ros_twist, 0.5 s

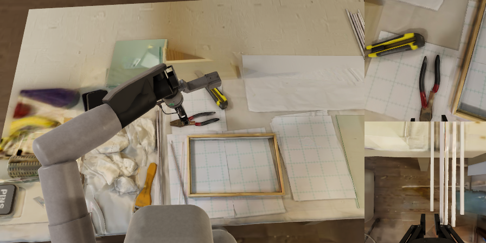R 8 -779 12, 36 -1 -93, -1 -100 0, 14. L 500 -29 79, 11 -19 -98, -95 -29 -5, 48. Camera 8 -13 1038, 44 -1 -90, -5 -100 -1

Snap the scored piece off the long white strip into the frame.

right_twist: {linear: {x: 0.003, y: -0.007, z: -0.002}, angular: {x: 0.00, y: 0.01, z: 0.00}}
right_gripper: {position: 0.013}
left_twist: {linear: {x: -0.001, y: 0.003, z: 0.011}, angular: {x: 0.00, y: 0.00, z: 0.00}}
left_gripper: {position: 0.048}
